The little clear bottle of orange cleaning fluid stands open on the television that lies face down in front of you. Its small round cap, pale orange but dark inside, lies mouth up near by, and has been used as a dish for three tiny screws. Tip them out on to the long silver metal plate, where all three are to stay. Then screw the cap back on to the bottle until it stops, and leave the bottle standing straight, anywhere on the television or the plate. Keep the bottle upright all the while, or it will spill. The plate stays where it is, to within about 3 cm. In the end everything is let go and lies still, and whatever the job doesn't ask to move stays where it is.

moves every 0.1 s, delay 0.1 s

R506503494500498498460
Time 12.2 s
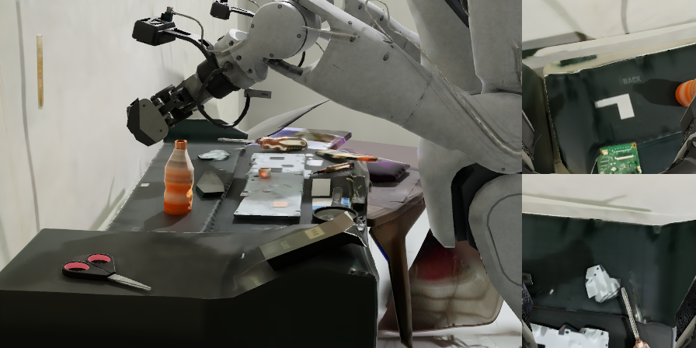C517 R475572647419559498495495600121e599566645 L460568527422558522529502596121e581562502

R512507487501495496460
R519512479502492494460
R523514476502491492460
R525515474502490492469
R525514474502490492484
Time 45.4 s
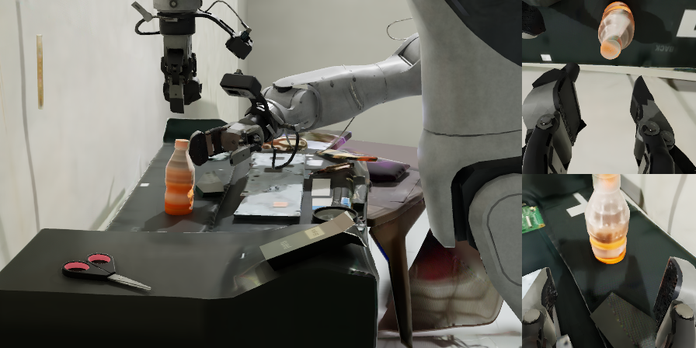C517 R477594578443518420418498557084e587565652 L468570565500600500498500400039e511460517

done
